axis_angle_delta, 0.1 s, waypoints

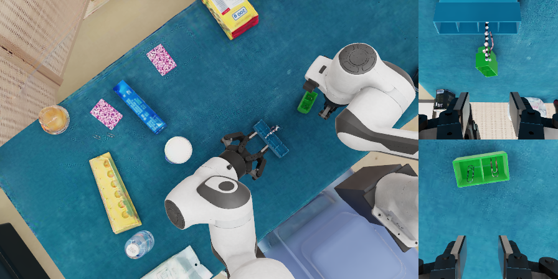R 340 -205 138, -16 -6 -99, 33 -94 0, 28. L 370 33 184, 8 -78 -62, 99 10 -1, 36. Camera 362 183 1224, 8 -5 -100, -57 -82 -1

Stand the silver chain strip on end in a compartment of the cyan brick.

done
